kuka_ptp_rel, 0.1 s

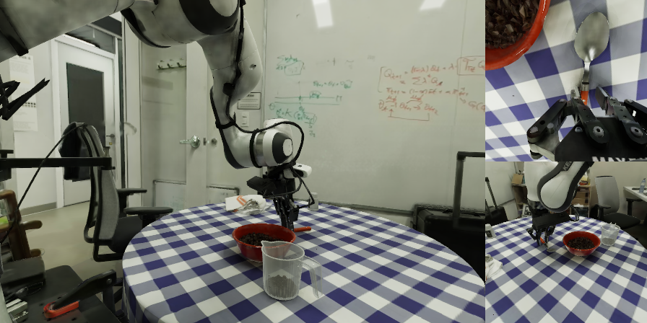R joints 1 53 2 -88 -14 148 44, 724 27 15, 13 -7 -99, 50 87 0, 33. Camera 30 -375 298, 76 65 -9, 65 -76 2

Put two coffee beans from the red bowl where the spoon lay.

PTP_REL {A1 0.01, A2 -0.06, A3 -0.02, A4 -0.06, A5 0.02, A6 -0.02, A7 0.00}
GRIP(32.4)
